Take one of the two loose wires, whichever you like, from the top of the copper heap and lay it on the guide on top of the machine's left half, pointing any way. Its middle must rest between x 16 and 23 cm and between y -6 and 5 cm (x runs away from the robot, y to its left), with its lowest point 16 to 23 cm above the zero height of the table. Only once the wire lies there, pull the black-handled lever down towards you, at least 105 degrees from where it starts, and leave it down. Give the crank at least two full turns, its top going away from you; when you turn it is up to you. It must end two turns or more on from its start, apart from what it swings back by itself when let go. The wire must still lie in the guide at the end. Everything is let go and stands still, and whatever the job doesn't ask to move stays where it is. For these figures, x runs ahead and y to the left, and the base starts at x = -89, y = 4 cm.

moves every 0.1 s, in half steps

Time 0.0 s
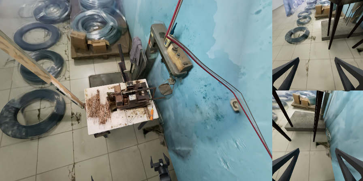C562 R576768244490552585597485521099e609745131 L441769207470554578595515526099e466746092

R498482493500506515460 L503474497497502497460 B500500499
R495462486499512529460 L506448493493502496460
R492446483501514535465 L503416497497502497460
R490450477503514536485 L499408498498504499469
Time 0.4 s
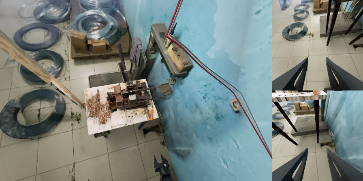C562 R575760243486550586599505513051e605746128 L444764204474563573596512523044e466746093

R495456474501514535500 L494404500500504500485
R495454474499514537500 L492404500501502498500
R496450476499516535500 L494406500501502498500
R495448478501516535500 L496408499498502499500
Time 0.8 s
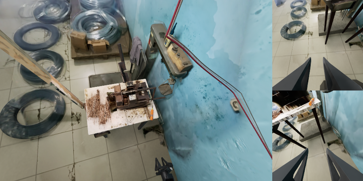C562 R574750239483547587595530502050e597748124 L445750203478569569597510520033e462744096

R493450478501514535500 L494408498498502499500
R496452476501514535500 L496406499501502498500
R495452478501516535500e477504486 L494408498500502500500
R495450478501516535500e484502490 L497410497499502498500
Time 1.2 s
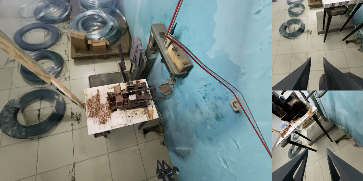C562 R574741235481543589583555491050e588749121 L447736201483574565598508517033e457742102

R492448477502510532500 L497412497499502498500
R490448477502512533500 L497412497500502500500
R489450479501514535500 L497414495498502499500e302380512
R492444481503516536500e482500504 L500416494495506505500e255320512
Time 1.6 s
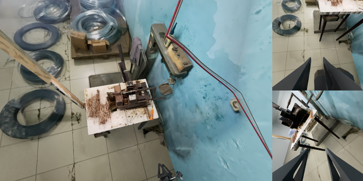C562 R573734230479540589565574482050e582749119 L448722200489578562598499518033e440730109

R496438484503516536500e496500514 L486420484490508516500
R491430487507510529500 L506420491494510507500
R490428489508512533500 L522428493494510500500e419352539
R485430488506514539500e465496524 L509426490493508504500e432352532
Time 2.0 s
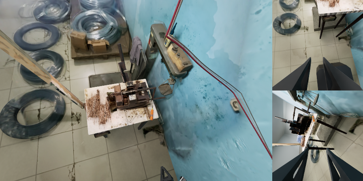C562 R572724226479535591542587476050e577748121 L449708198492582556599501514033e412697114

R491432487504516538500e476496527 L497420489495504505500
R495430486506512531500 L507428489494504500500
R490424489508512533500 L509432490492506500500e476386514
R487430486506514539500e458490534 L501426490494504500500
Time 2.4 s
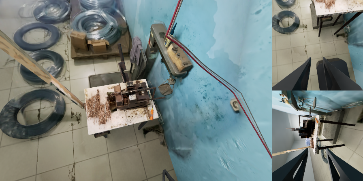C562 R570714223480531593515595472050e571747124 L450693197496586551599499510033e406675118

R496452493507510522500e485496525 L493452494
R504470499506502502500 L499486496
R501488504 L500508494e497490495
R500486506505500497500 L500506494
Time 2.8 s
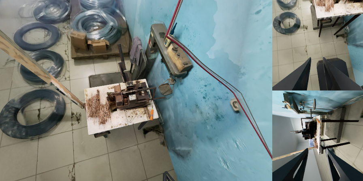C562 R570711222482529594509596472050e569747126 L450690196495586551599499510033e405668118

R498488506 L498504493
R498488506 L499494496
R499492504 L499496498
R499494504
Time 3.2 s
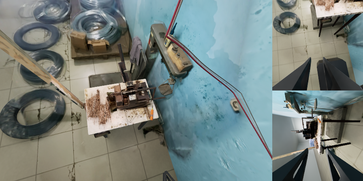C562 R570710222481528594509596473050e569746127 L450689196495586551599499510033e404668118

hold
hold
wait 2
B505500498
B510499497
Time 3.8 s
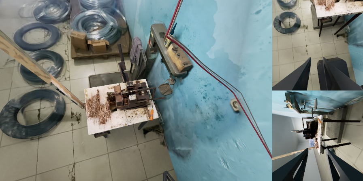C562 R570710223481528594509596473050e569746128 L450689196495586551599500510033e404667118

B515499497
B518498497
B520498496
B520497496
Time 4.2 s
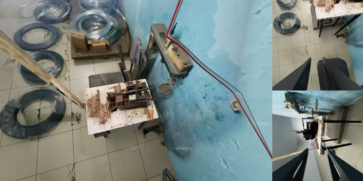C562 R570710226482528594509596473050e569746131 L450689200495586551600500510033e404667123

B520497496
B520497496
B520497496
B520497496
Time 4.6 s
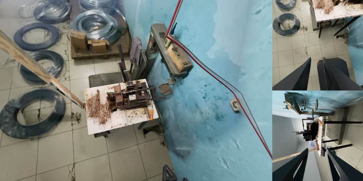C562 R571710231483528594509596473050e568746136 L450689206496586551600500509033e403667129

B520497496
B520497496
B520497497
B520498497
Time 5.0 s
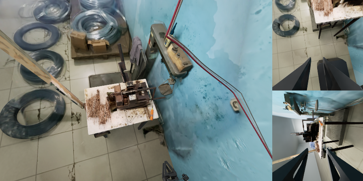C562 R571710236483528595509596473050e568746141 L450689212496586551600500508033e403667135

B520498496
B521498496
B521497496
B521497496
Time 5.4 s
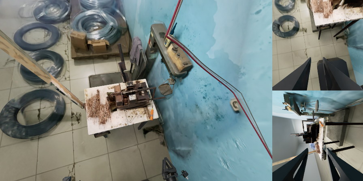C562 R571710240484528595508596473050e568746145 L450689217496586551600500507033e403667141

B520497496
B520497496
B520497497
B520497497
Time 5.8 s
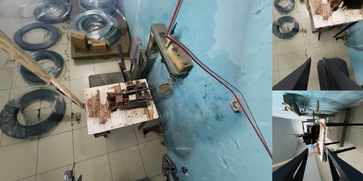C562 R572710245485528595508596473050e567746150 L451689223497586551600500507033e402667147

B520497496
B520497496
B520497496
B520497496
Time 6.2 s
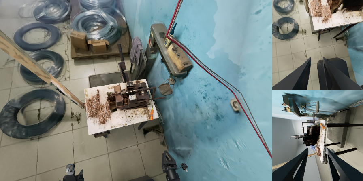C562 R572710250485528595508596473050e567746155 L451689228497586551600500506033e402667152

B520498496
B520498497
B521498497
B521497496
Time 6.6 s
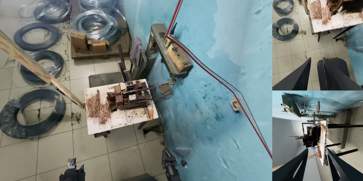C562 R573710254486528595508596473050e567746160 L451689234497586551600500505033e402667158

B521497496
B520497496
B520497496
B520497496
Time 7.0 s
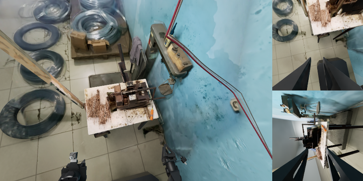C562 R573710259487528595508596473050e567746164 L452689240498586551600500504033e402667164

B520497496
B520497497
B520497496
B520498496
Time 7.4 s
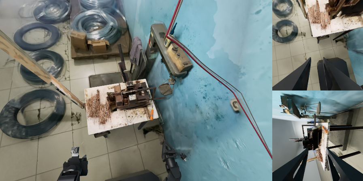C562 R574710264487528595507596473050e567746169 L452689245498586551600500504033e402667170

B520498496
B520498496
B521497497
B521497497
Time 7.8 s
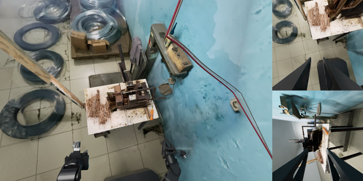C562 R574710268488528595507596473050e566746174 L453689251499586551600500503033e401667176

B521497496
B520497496
B520497496
B520497496
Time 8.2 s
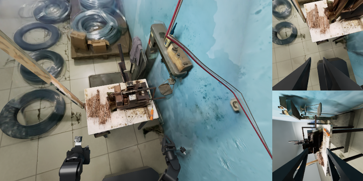C562 R575710273489528595507596473050e566746178 L453689256499586551600500502033e401667182

B520497496
B520497496
B520498496
B520498497
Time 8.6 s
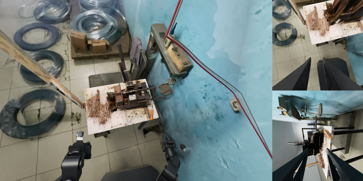C562 R576710278490528596507596473050e566746183 L454689262499586551600500501033e402667188

B520498497
B520497496
B521497496
B521497496
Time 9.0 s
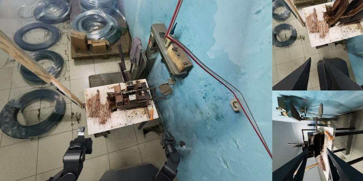C562 R577710282490528596507596473050e566746188 L454689267500586551600500501033e401667194

B521497496
B520497496
B520497496
B520497496
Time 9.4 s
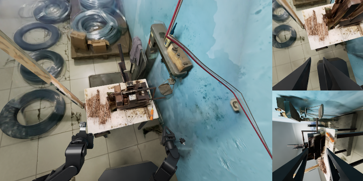C562 R577710287491528596506596473050e566746193 L455689273500586551600500500033e402667200

B520498496
B520498496
B520498497
B520497497
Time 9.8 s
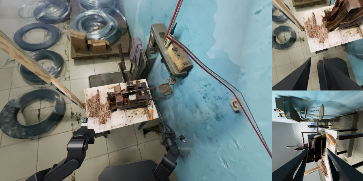C562 R578710292492528596506596473050e566746197 L456689278501586551600500499033e402667206

B520497496
B521497496
B521497496
B521497496
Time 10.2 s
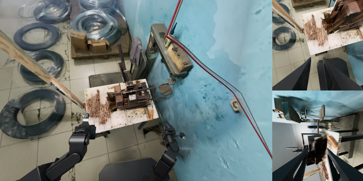C562 R579710296492528596506596473050e567746202 L456689284501586551600500499033e402667212

B520498496
B520498496
B520498497
B520497497
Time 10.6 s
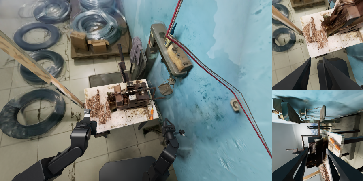C562 R580710301493528596506596473050e567746207 L457689290501586551600500498033e402667218

B520497496
B520497496
B520497496
B521497496
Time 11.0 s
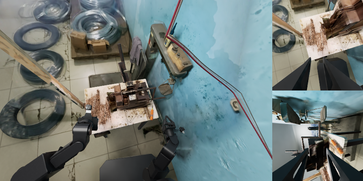C562 R581710305494528596506596473050e567746212 L458689295502586551600500497033e402667224

B521497496
B521498496
B521498497
B520498497
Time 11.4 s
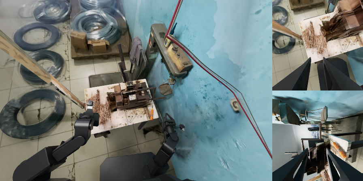C562 R581710310495528596505596473050e567746216 L459689301502586551600500496033e403667230

B520497496
B520497496
B520497496
B520497496
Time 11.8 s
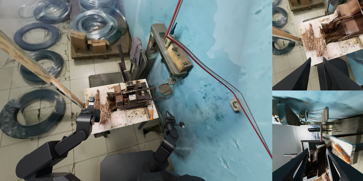C562 R582710314495528596505596472050e567746221 L460689305502586551600500496033e403667235

B520497496
B515498497
B510499499
B506499499
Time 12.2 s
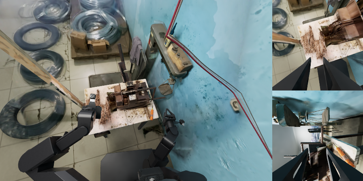C562 R583710318496528596505596472050e568746225 L460689310503586551600500495033e403667240

hold
hold
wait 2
R501512514502502500500 L505530509496498500500
R501520528504502500500 L508558519490496501500
